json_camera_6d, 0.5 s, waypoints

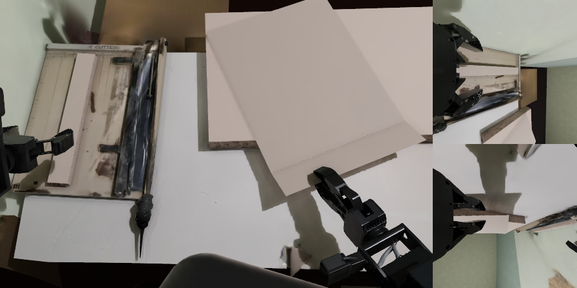R 224 71 787, -42 -59 69, -16 -70 -70, 2. L -355 -28 763, 4 -33 94, 100 6 -2, 72. Camera 838, 0 -35 -94
{"right": {"position": [0.224, 0.071, 0.787], "rotation": [-0.892, 0.406, -0.200, -0.161, -0.697, -0.699], "gripper": 0.002}, "left": {"position": [-0.355, -0.028, 0.763], "rotation": [0.048, -0.943, -0.329, 0.998, 0.059, -0.023], "gripper": 0.072}}

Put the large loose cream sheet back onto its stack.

{"right": {"position": [0.291, 0.039, 0.794], "rotation": [-0.892, 0.411, -0.187, -0.166, -0.684, -0.711], "gripper": 0.000}, "left": {"position": [-0.355, -0.028, 0.763], "rotation": [0.048, -0.943, -0.328, 0.998, 0.059, -0.023], "gripper": 0.072}}
